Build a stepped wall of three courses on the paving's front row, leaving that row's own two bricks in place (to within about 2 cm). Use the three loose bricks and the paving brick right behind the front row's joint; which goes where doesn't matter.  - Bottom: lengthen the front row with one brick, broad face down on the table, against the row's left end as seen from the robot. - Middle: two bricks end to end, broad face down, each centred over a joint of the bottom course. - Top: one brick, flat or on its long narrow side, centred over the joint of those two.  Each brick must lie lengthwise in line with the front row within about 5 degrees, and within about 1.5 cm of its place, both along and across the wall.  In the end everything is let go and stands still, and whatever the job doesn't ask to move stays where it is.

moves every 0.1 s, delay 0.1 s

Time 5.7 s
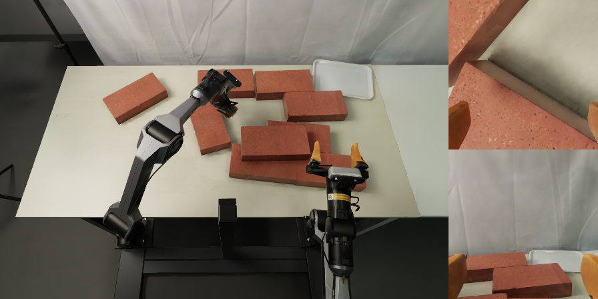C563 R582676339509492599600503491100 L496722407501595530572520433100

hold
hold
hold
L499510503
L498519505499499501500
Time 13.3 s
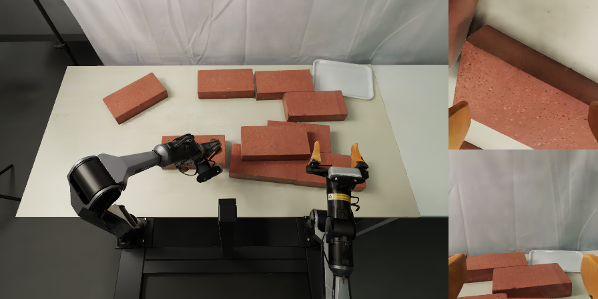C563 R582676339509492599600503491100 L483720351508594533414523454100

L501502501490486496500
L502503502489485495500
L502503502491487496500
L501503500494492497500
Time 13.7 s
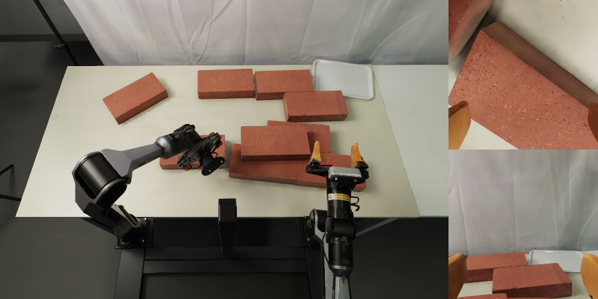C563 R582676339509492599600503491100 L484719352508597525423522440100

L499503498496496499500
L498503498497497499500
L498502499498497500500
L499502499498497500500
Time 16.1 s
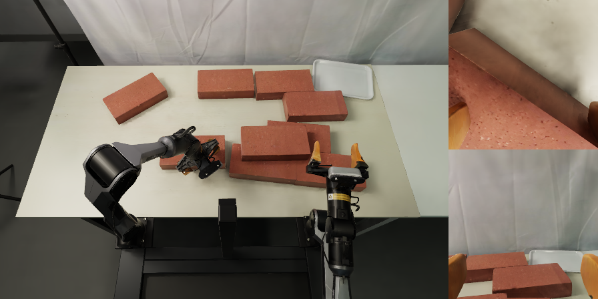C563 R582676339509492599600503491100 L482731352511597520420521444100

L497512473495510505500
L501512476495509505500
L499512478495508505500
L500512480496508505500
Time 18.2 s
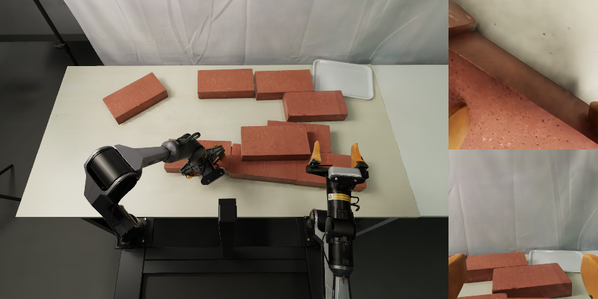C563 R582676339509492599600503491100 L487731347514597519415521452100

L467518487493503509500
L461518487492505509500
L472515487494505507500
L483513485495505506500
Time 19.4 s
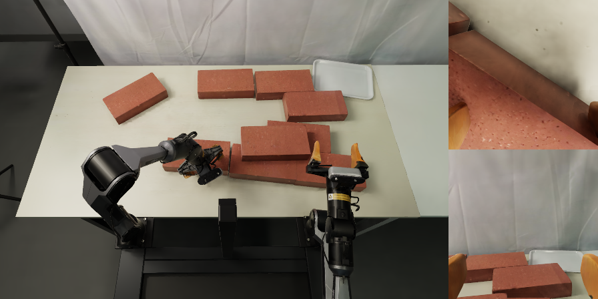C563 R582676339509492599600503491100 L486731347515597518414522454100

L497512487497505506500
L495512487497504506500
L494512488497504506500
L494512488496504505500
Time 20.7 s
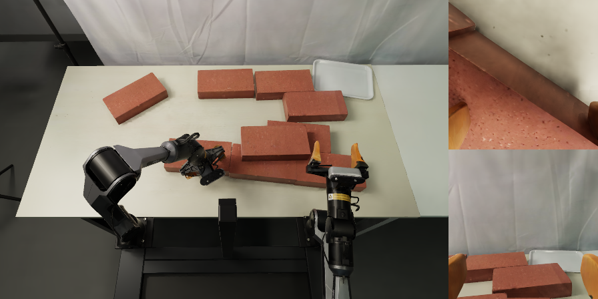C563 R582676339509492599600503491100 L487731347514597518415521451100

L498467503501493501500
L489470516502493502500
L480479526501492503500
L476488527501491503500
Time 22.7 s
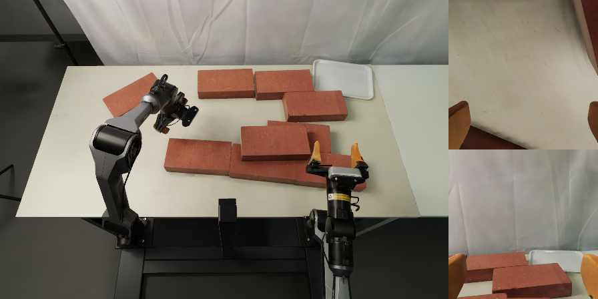C563 R582676339509492599600503491100 L452721391490597520455514412100

L470497534503492504500
L470497534503492504500
L470497535503493504500
L470497535504493504500
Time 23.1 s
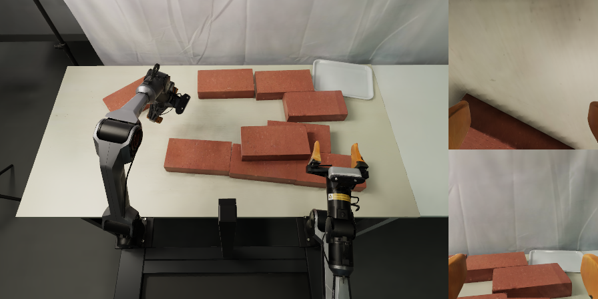C563 R582676339509492599600503491100 L442720402486597521464515408100

L469497534504493504500
L471497532504494504500
L479497522503496504500
L482497518503497504500
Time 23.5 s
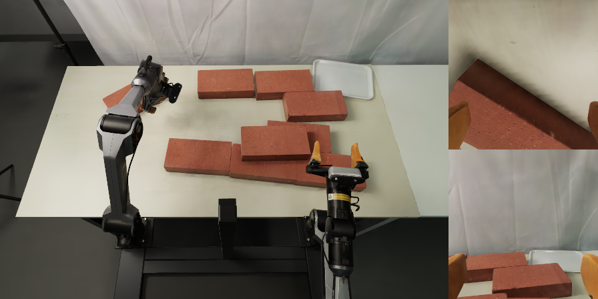C563 R582676339509492599600503491100 L433721413481595524472518406100

L484496517502497503500
L485496517502497503500
L486496514502497503500
L488497511502498503500
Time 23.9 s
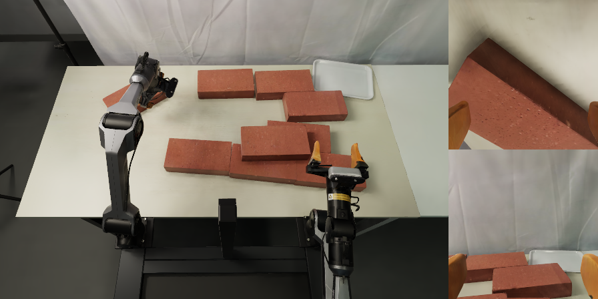C563 R582676339509492599600503491100 L429720419479595525475519405100

L490497509502499502500
L491496508
L491496508501499502500
L492496508
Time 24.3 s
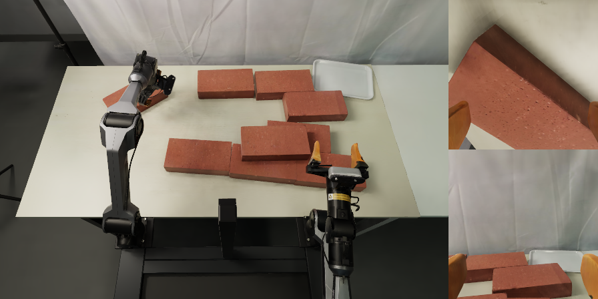C563 R582676339509492599600503491100 L426721422478594526478521405100

L493497507501499503500
L494497504
L495497502
L496496501
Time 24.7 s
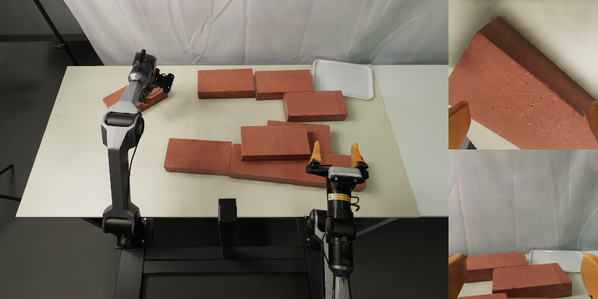C563 R582676339509492599600503491100 L425721423476594525479520404100

L497496501
L497496501
L497497501
L499497501
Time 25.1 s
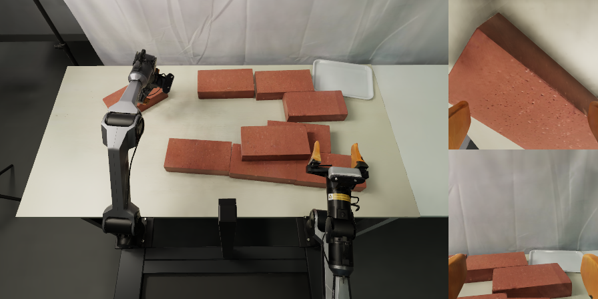C563 R582676339509492599600503491100 L424720423475594525479520404100

L500498501
hold
hold
hold
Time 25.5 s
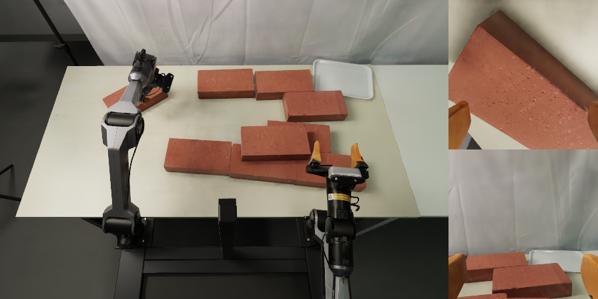C563 R582676339509492599600503491100 L424720424475593526478520405100

hold
L500506500
L500512500
L499526498499501500500
L498538496498501500500
L498545491495502500500
L497548488492502500500
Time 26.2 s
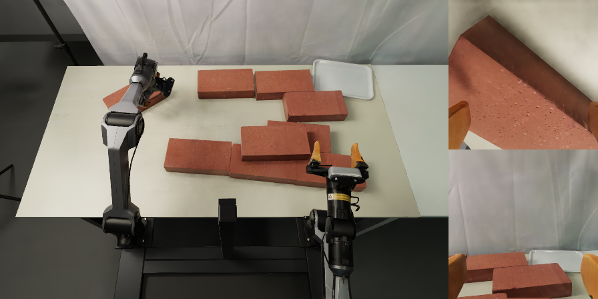C563 R582676339509492599600503491100 L424727423475594525478519404100

L497538489492502500500
L496533488492505500500
L495536486491509500500
L505536474490513500500
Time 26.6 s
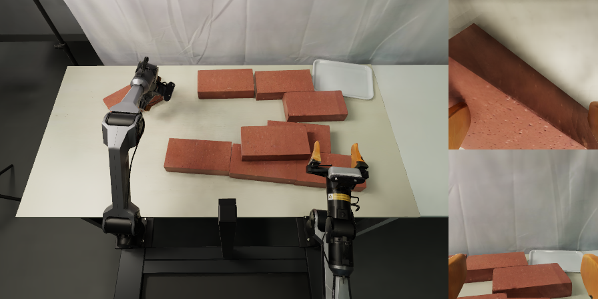C563 R582676339509492599600503491100 L423730422475594525475519405100

L514536461489516499500
L515534463489512499500
L522533455487513500500
L529534448486514500500
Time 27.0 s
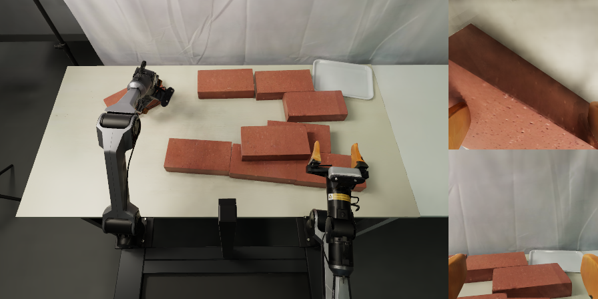C563 R582676339509492599600503491100 L424730420478593531464522409100

L527533452486513500500
L530532451487514501500
L533532448487515501500
L529530454488512501500
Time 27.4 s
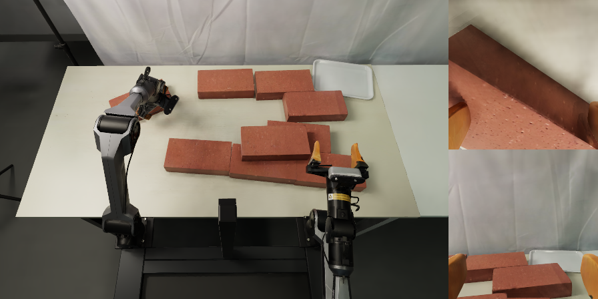C563 R582676339509492599600503491100 L431730413482593533454521414100

L532529454488513501500
L534529451488513502500
L528528457489512502500
L531527458489512502500
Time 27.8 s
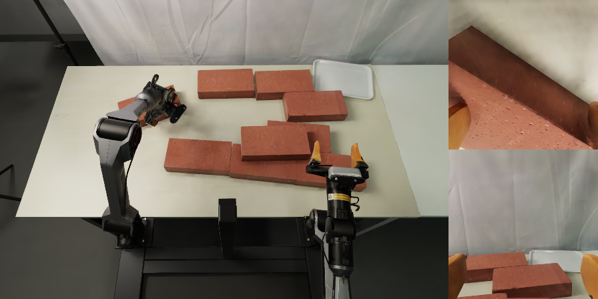C563 R582676339509492599600503491100 L440730405486593534445522419100

L533527457489512503500
L528527461489510503500
L532525462490511503500
L534526461491512503500
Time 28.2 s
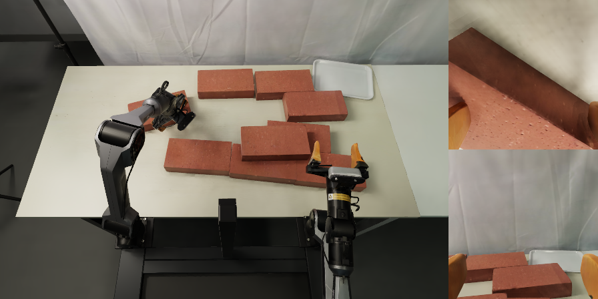C563 R582676339509492599600503491100 L450730400489593535438522425100

L528525464491511504500
L529525468491512504500
L527525471491512504500
L526524472491513504500
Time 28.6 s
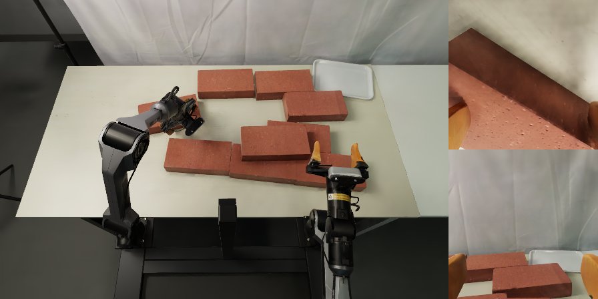C563 R582676339509492599600503491100 L459730396493593536432522430100

L521524473492512504500
L519524476492512504500
L517524477491512504500
L515524479491512504500
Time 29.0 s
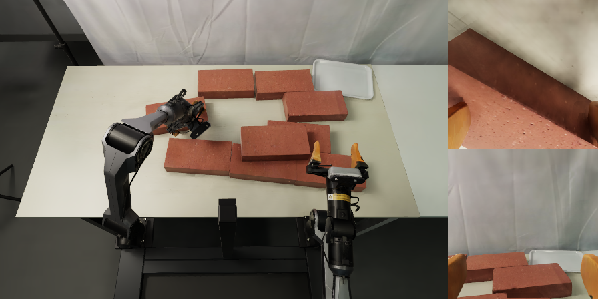C563 R582676339509492599600503491100 L466730394495593537425521437100

L514524480491511503500
L513524480492510503500
L512524481492509503500
L513524482492509503500
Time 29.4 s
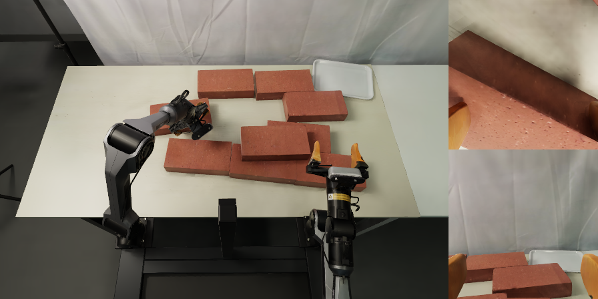C563 R582676339509492599600503491100 L469730394498593537421521443100

L511524482492508503500
L508524482492507503500
L506524482492505503500
L504524482492504504500
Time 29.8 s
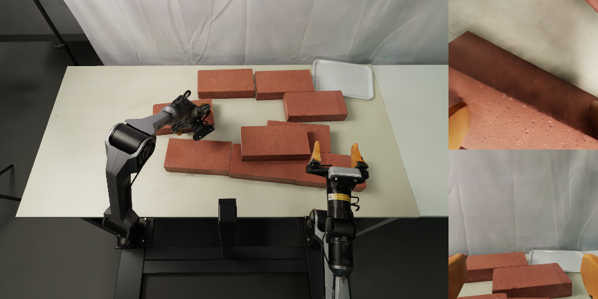C563 R582676339509492599600503491100 L472730393499593537418521446100

L504524482493504504500
L503524482493504504500
L502524483492504503500
L501524483492503504500
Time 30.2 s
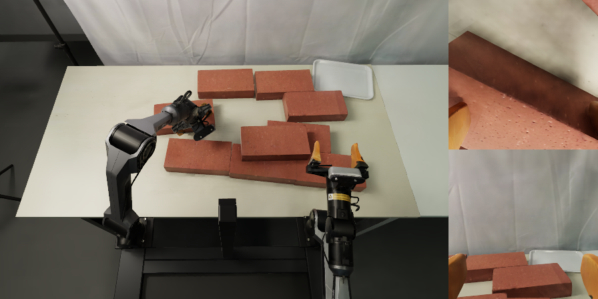C563 R582676339509492599600503491100 L472730393500593537418521447100

L501524483493504504500
R500500503497500500500 L501513490496502502500
R501499506494500501500 L501501498499501501500
R501497511487500502500 L502495498500496500500
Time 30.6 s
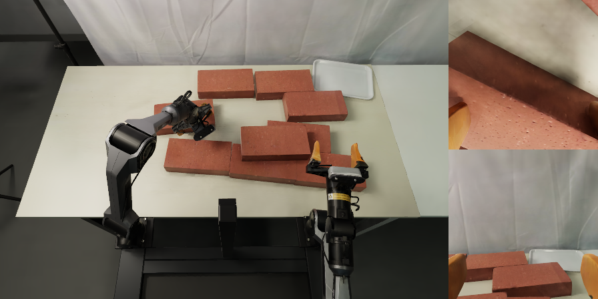C563 R582677340509493599600503491100 L472730393500593537418521447100

R502495515482500502500 L503489498500490499500
R502496519479500502495 L504478496500490499500
R503498521477500503495 L505467495500492498500
R503501523477500503495 L512469490499492495500
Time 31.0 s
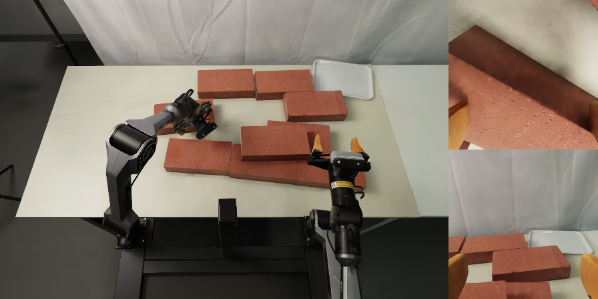C563 R582675345510513599599503490097 L473727393497593536423520440100

R503503524477500503500 L518476485497489492500
R503505524477499502500 L525485480494486488492
R503506524477498500500 L529491476493483486492
R503508519480496496500 L531492475492482485492
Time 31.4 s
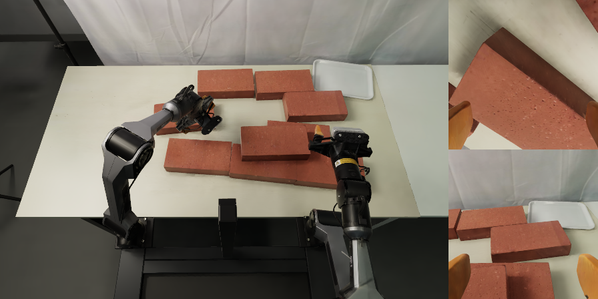C563 R583676352509538592599502489093 L477719389499594533432524430095

R502509515482494492500 L532492475492482485500
R502510511485491488495 L531492475492482486494
R502510509486490486495 L531492475491482486500
R502510508486489485500 L531492475490482486494
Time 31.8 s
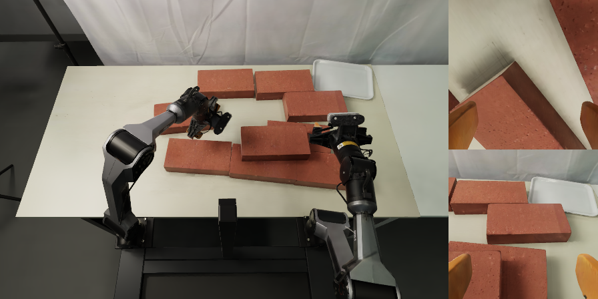C563 R584679357508554584600491497090 L486717382506596527451527417086

R502510508486489485500 L532491475490482486500
R501510507486487485500 L532491475489482487494
R501511507486486485500 L532490475489482487495
R501511506486485486495 L532491474488482488493
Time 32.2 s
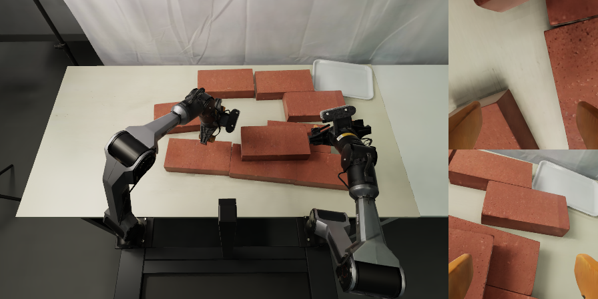C563 R584682360507565576596476511089 L495714375514597520473523406079

R501511506487485487495 L532491474487483488495
R501511506487484487500 L532491474487483488494
R501511506487485488500 L532492474486483489500
R501512506487484489500 L523495481490488492500
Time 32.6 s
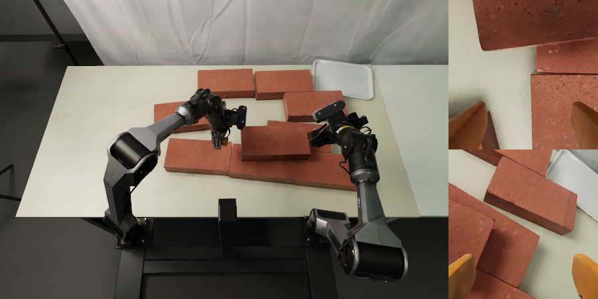C563 R585686362506574567588464532085 L505711369523597512494513401071

R501513505487484490500 L514498488494494495500
R501513504486483490495 L507501494497498498500
R501514504486483491495 L504502496
R501513504487483492500 L504502496
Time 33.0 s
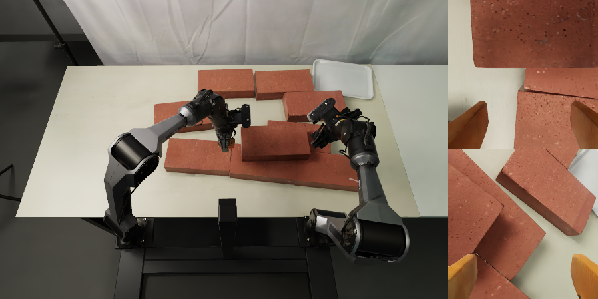C563 R585691364504583556576461553081 L508710366526596509502508400070

R501513503487482492500 L504502496
R500513503487482493500 L504502497
R500513502487481494500 L503502498
R500514502487481495495 L501501499
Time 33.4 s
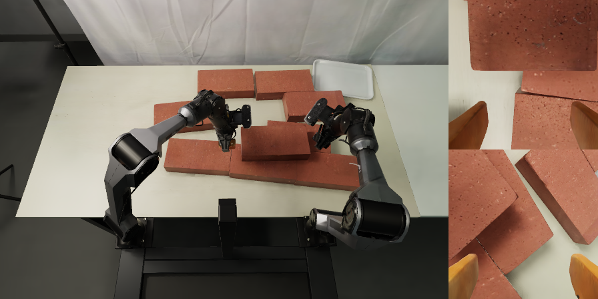C563 R585695365503590544559463572080 L509710365527596508502507400070

R500514501488481495495
R500514501488481496500
R500514501488481496500
R499513501488480497500
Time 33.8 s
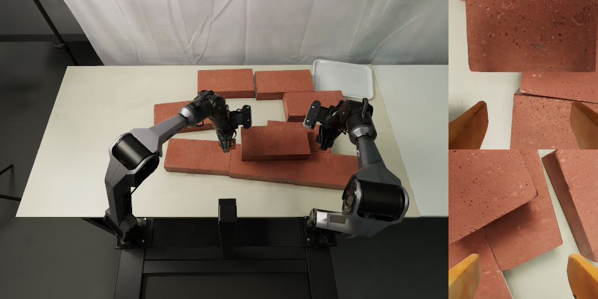C563 R585700366500595532539470587076 L509710365527596507503507400070

R499513500488480498500
R499509499491486500500
R499508498492487501495
R499508498492488501495
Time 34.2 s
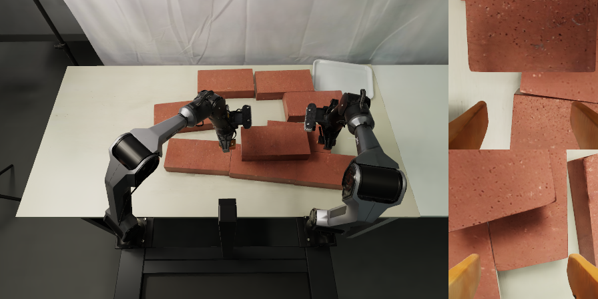C563 R586704367498597522520478595075 L509710365527596507503507400070

R499508499492487501500
R499508499492487500500
R499508499492487501500
R499509498492487501500
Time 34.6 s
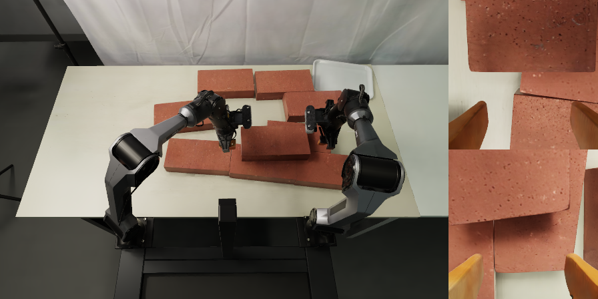C563 R585707368496599515507486599071 L509710365527596507503507400070

R499506498494491501500
R499503498496495501500
R499500498498498501500
R499500498
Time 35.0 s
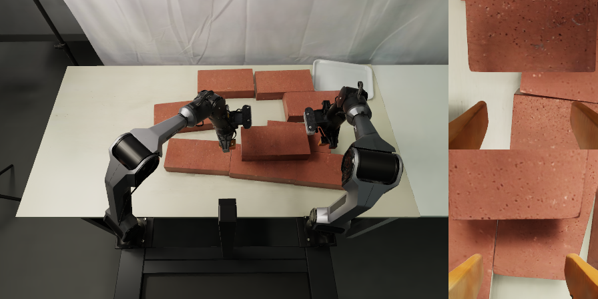C563 R585709368495599510497490599071 L509710365527596507503507400070

R499500498
R499500498
hold
hold
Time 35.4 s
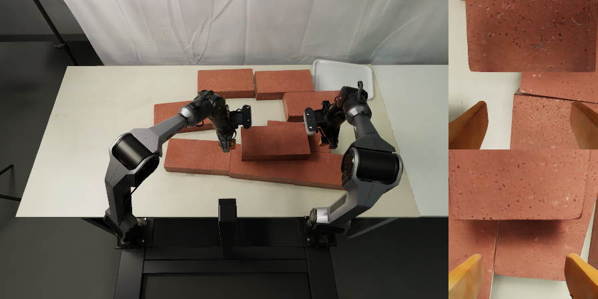C563 R585709368495599509497491600071 L509710365527596507503507400070

hold
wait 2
R499506500 L502506500
R498512500 L503512500
R495524501 L506524501
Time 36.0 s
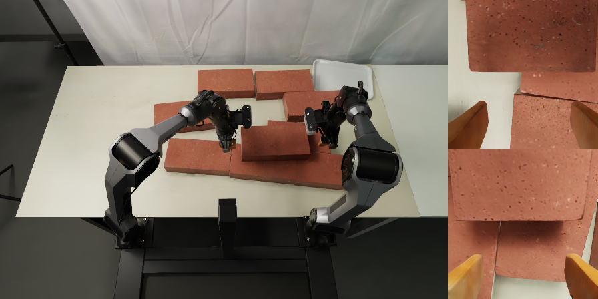C563 R585709367494600508497492600071 L509711365527596508503507400070

R492535501 L508535500
R489532502 L512532500500500499500
R486525501500500500500 L515524500
R484514501 L518511500501501497500
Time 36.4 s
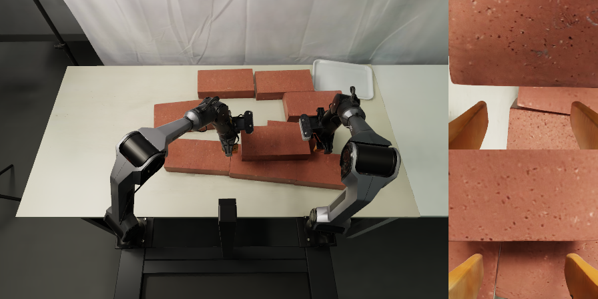C563 R583718367494600506496494600071 L512720365527596507504507400070

R482507500500501501500 L521502500502501496500
R483504500 L521496501503500496500
R485503499501501502500 L519494501503500496500
R487500499 L517491501503500496500
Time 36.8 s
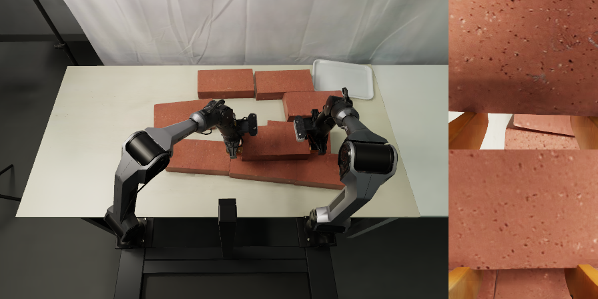C563 R579720367493600506496494600071 L515722365528596507503506400070

R488496498 L516487500503501496500
R488485499 L515477500502501496500
R487475499 L515468499502501496500
R487478499 L515471499503501495500
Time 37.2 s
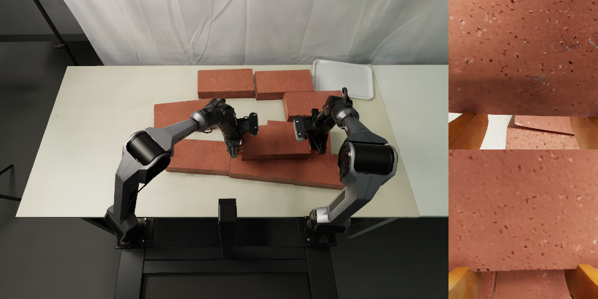C563 R579718367494600507497493600071 L515720365527596506503506400070

R487486499 L515478500503501495500
R487494499 L515484500504501494500
R488496500 L515486500504501494500
R488497500 L516487501504501494500
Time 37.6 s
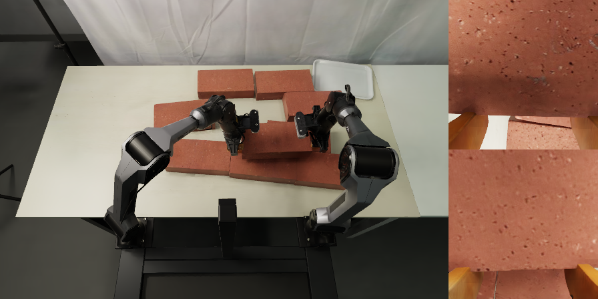C563 R579715367494600507497493600071 L515717365526596506503505400070

R488497500 L516487501504501494500
R488497500 L515487501504501494500
R488497500 L516487500504501494500
R494497492500501502500 L521486495504502494500
R499497485500502502500 L527486491504503494500
R507498474500504502500 L535486483504505494500
R513500466500506502500 L541487478504507494500
